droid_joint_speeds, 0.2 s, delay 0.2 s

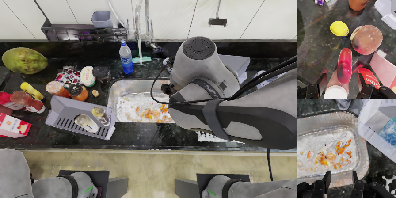R joints 16 -12 13 -157 -10 154 47, 391 -113 309, 21 -3 -98, -17 -99 -1, 44. L joints -60 -24 101 -123 32 125 79, 384 708 356, 0 3 -100, -83 -55 -1, 62. Camera 74 -3 863, 47 2 -88, 2 -100 -1

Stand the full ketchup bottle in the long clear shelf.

[0.00, 0.00, 0.00, 0.00, 0.00, 0.00, 0.00, 0.50, 0.01, -0.04, -0.01, 0.01, 0.03, -0.01, -0.01, 0.31]
